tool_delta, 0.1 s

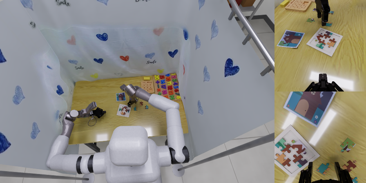R -70 1261 595, -3 100 4, 79 0 61, 51. L -300 1238 515, 79 54 29, 35 1 -94, 0. Camera 1302, -2 87 50, 100 2 0

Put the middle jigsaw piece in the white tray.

R481551507500497497500 L500500500500500500500
